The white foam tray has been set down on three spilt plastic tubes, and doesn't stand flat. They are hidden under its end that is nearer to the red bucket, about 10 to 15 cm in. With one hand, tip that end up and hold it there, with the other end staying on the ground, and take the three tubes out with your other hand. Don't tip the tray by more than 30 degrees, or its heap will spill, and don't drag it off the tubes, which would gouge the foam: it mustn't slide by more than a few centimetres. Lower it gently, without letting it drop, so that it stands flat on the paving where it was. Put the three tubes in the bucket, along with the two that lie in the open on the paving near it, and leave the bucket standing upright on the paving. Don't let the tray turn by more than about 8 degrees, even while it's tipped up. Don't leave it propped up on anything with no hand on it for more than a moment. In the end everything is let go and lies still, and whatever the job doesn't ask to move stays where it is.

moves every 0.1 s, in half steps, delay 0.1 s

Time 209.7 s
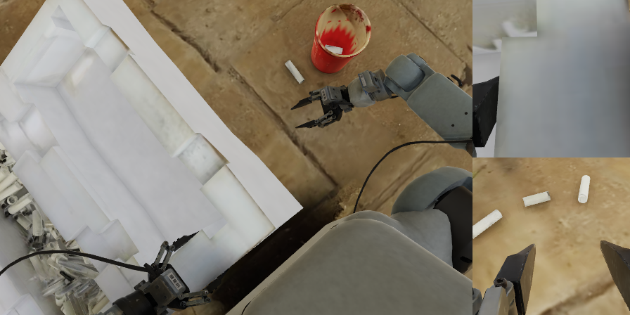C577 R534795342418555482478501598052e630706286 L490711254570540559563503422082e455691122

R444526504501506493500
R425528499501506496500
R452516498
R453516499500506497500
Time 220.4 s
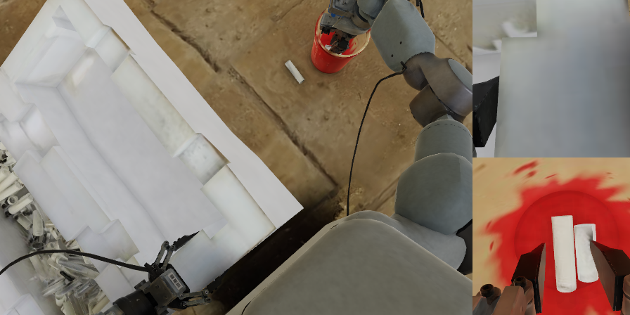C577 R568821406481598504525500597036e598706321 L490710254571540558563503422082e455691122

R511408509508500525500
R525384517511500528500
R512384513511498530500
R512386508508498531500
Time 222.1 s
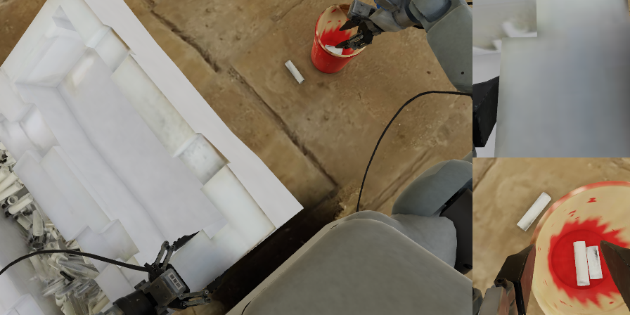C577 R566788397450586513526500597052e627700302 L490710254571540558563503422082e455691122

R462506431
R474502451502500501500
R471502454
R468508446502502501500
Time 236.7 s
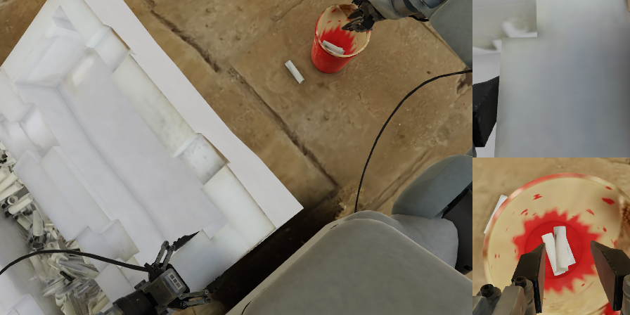C577 R573786408461589522549500587036e630684312 L490710254571540558563503422082e455691122

hold
hold
R480502477500502503516
R460504455500502503516
R448508437500500503512
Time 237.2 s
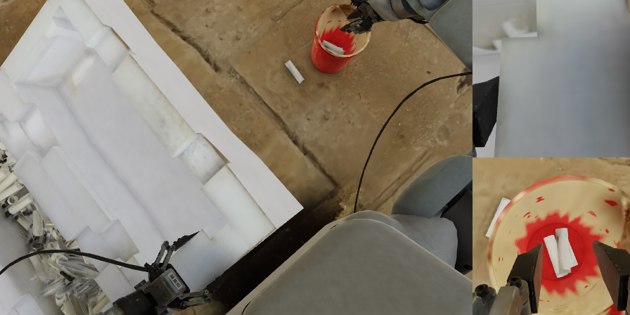C577 R572786408460589523550500587040e631684311 L490710254571540558563503422082e455691122

R463504457
R464504456502500501500
R460504452502504501500e516490485
R444508436e515490486
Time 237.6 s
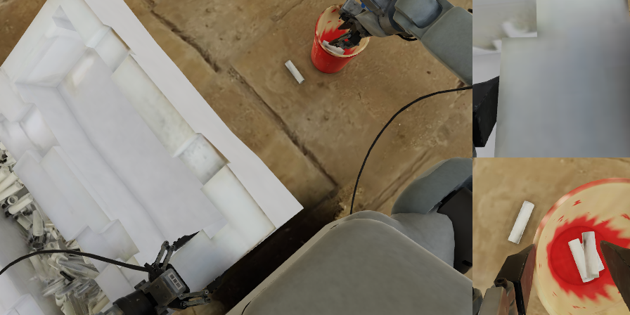C577 R563787398460588525552499585052e634685306 L490710254571540558563503422082e455691122

R467506456
R466506457500500503500
R461512450
R448516437500502503500e506502490
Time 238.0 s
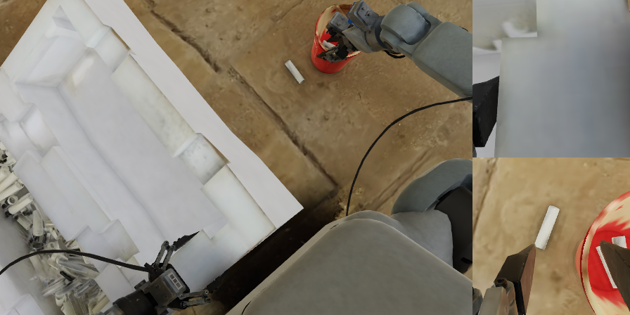C577 R555789389459588526553499585052e636684304 L490710254571540558563503422082e455691122

R464508459e505486504
R468512457
R462516452500502500500
R448522437500504503500
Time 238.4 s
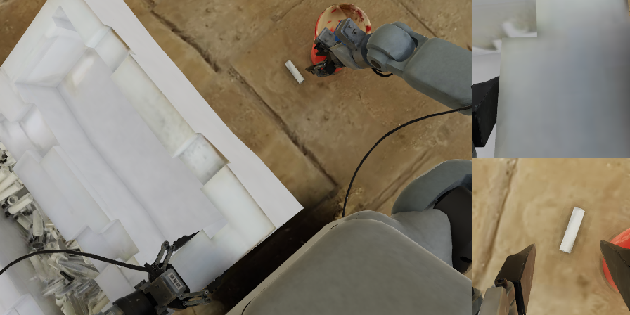C577 R548791381459587528554499584052e637685302 L490710254571540558563503422082e455691122

R464514456e499496504
R466516457e498490514
R464518459503500500500
R449524440
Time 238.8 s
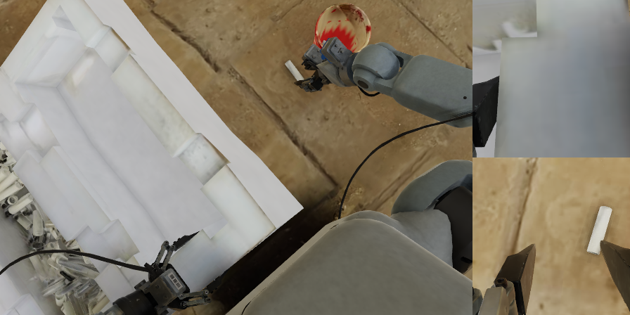C577 R540795372459586529556498583052e636688301 L490710254571540558563503422082e455691122

R466516457
R466512463500502503500e492506506
R460518458e489512506
R450524439500502503500
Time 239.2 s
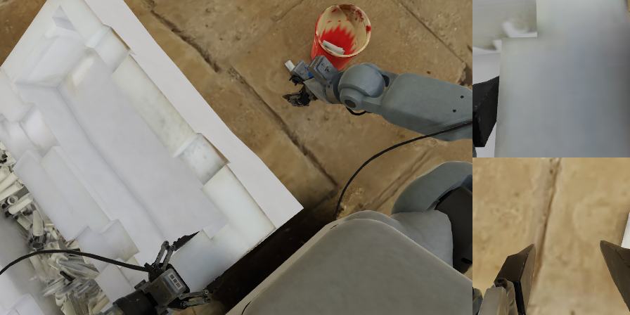C577 R533799363458586531558499582052e634693299 L490710254571540558563503422082e455691122

R463514460
R463514460e489516501
R460518460502502501500e483520501
R450522441
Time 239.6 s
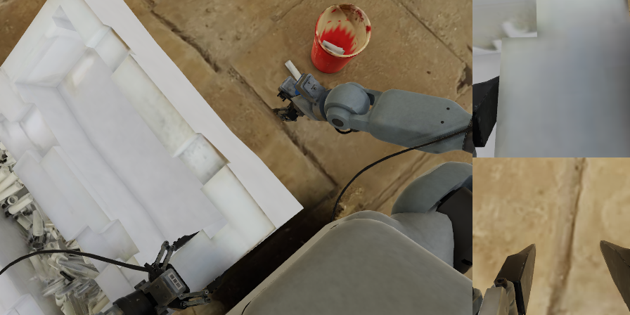C577 R526803355458585532559499581052e631698298 L490710254571540558563503422082e455691122

R466516457500502503500
R466514463
R461518456502502501500e480526496
R450524441499502504500e474532493
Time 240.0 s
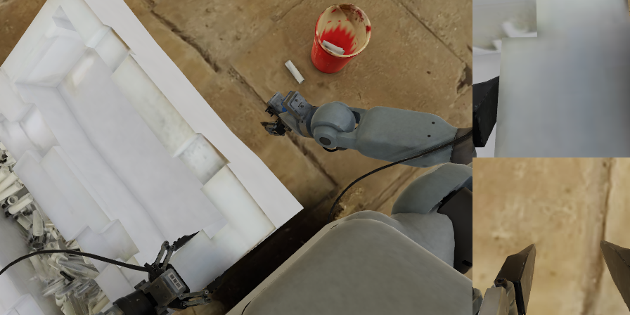C577 R518806346458584533560499580052e628704295 L490710254571540558563503422082e455691122

R466514460
R467516461499502502500
R463520460503504500500
R450526441e466538484
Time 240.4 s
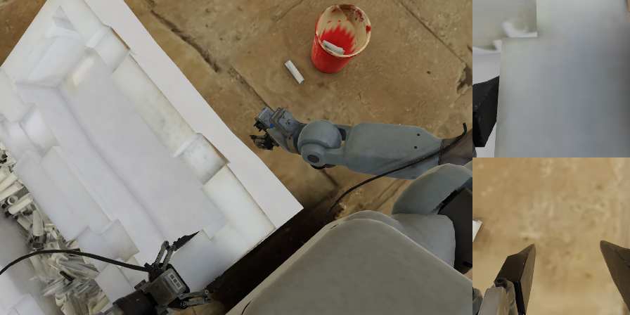C577 R512809339457584534562499579052e624709293 L490710254571540558563503422082e455691122

R470518461499502502500e480518501
R469516465
R464520459502504501500
R455524442
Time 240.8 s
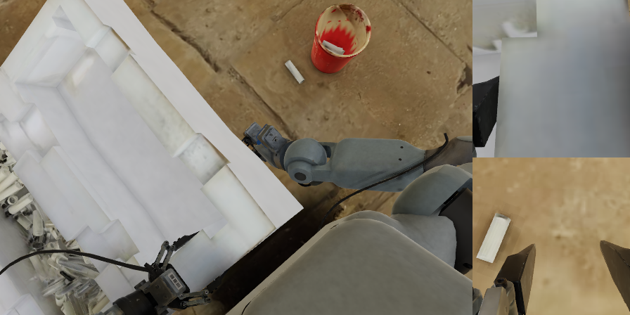C577 R503814330457583536563499578052e618715290 L490710254571540558563503422082e455691122

R470518461
R477514472502502501500
R479514479
R476514469e480512499
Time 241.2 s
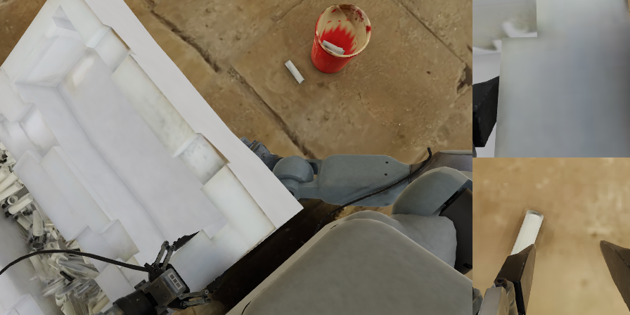C577 R497817322457582537564500577052e613721286 L490710254571540558563503422082e455691122

R483510480500502500500e485508505
R485508484
R489508485
R492506491
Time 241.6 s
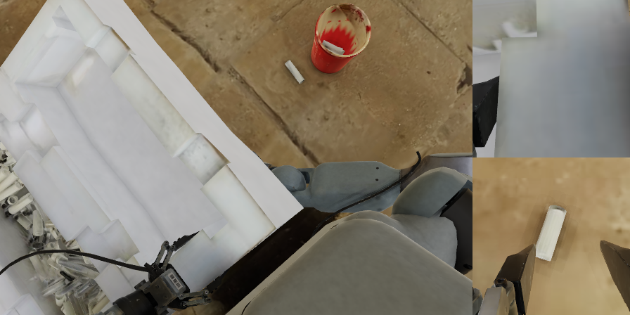C577 R493819317457582537565500576052e610723285 L490710254571540558563503422082e455691122

R494504492502502501500
R492504491
R494506489
R496508489e495502506
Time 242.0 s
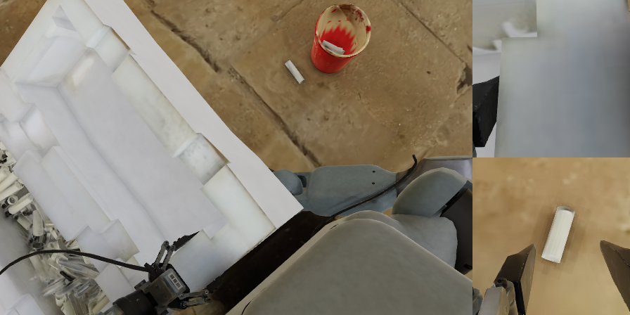C577 R491819316457582538565500576052e608725284 L490710254571540558563503422082e455691122

R497504492e497500510
hold
R503502503
R503502503
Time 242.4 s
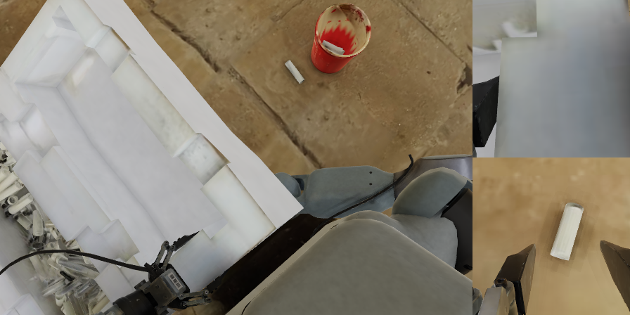C577 R490820314456582538565500576052e607725285 L490710254571540558563503422082e455691122

R503502503
hold
R503502503
hold
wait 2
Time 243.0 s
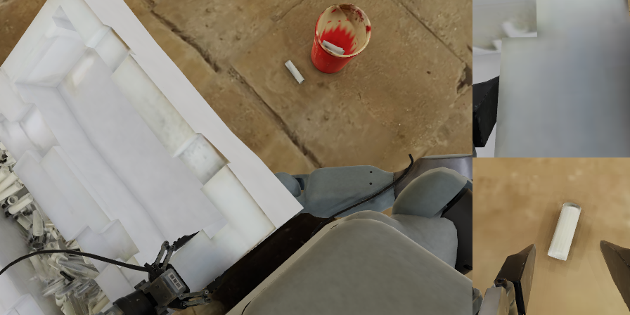C577 R491820315457582538565500576052e606725285 L490710254571540558563503422082e455691122

hold
R491522508
R480542517
R475554523
R475556523
R488534514500500500460
